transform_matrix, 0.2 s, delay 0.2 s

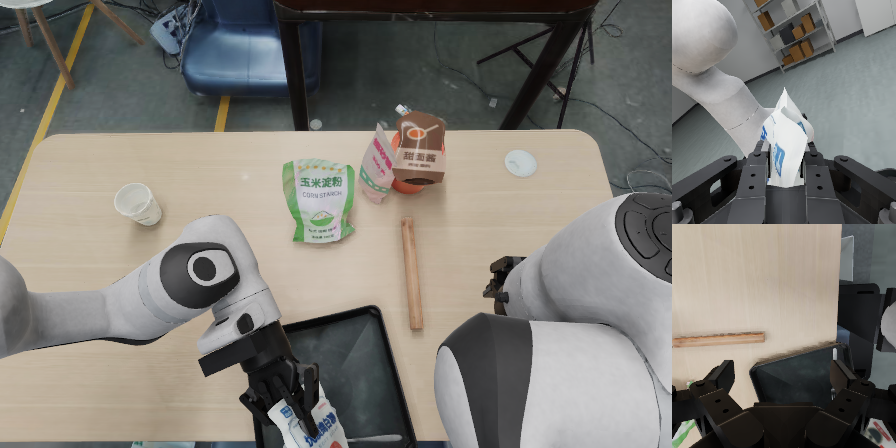R 335 -245 320, 0 -1 -100, -100 -3 0, 85. L 190 5 217, -83 -49 -26, -33 81 -48, 21. Camera 230 -49 882, 39 4 -92, 7 -100 -1
right matrix: 0.031 -1.000 -0.002 0.335 -1.000 -0.031 -0.007 -0.245 0.007 0.002 -1.000 0.320; gripper: 0.085
left matrix: -0.444 -0.331 -0.832 0.190 0.312 0.813 -0.491 0.005 0.840 -0.478 -0.258 0.217; gripper: 0.021

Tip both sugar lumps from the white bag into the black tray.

left matrix: -0.222 -0.662 -0.716 0.216 0.234 0.677 -0.698 -0.015 0.947 -0.322 0.005 0.214
